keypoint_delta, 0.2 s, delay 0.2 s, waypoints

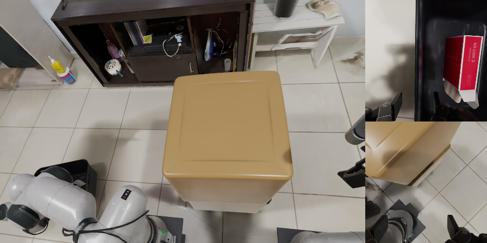R 312 574 172, -14 98 17, 77 0 64, 89. L -979 1252 200, -1 98 20, -16 -20 97, 52. Camera 1030, -15 86 49, 99 17 0

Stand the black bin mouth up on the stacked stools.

R500500500500500500500500500 L492518503502510452485490551
